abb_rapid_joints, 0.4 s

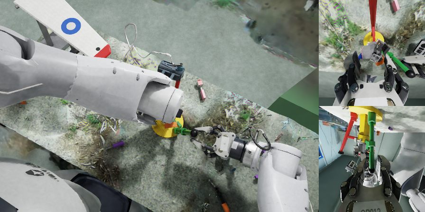R joints -24 -32 -4 -65 89 52 72, 415 -200 123, -8 96 -25, -97 -13 -20, 27. L joints -28 -111 47 -71 -111 46 -13, 437 -88 136, 27 4 -96, 13 -99 0, 70. Camera 176 -213 956, 30 17 -94, 48 -88 0
T_ROB_R: MoveAbsJ [-24.3,-32.4,-4.3,-64.7,89.5,52.4,71.7], vmax, fine, tool0;
T_ROB_R: g_MoveTo 27.1;
T_ROB_L: MoveAbsJ [-28.1,-111.4,46.8,-71.1,-110.5,46.0,-13.2], vmax, fine, tool0;
T_ROB_L: g_MoveTo 70.5;

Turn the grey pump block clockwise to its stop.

T_ROB_R: MoveAbsJ [-24.1,-32.7,-5.0,-65.7,91.0,52.1,69.9], vmax, fine, tool0;
T_ROB_R: g_MoveTo 26.7;
T_ROB_L: MoveAbsJ [-25.9,-111.0,46.4,-70.4,-109.1,46.4,-12.2], vmax, fine, tool0;
T_ROB_L: g_MoveTo 69.5;
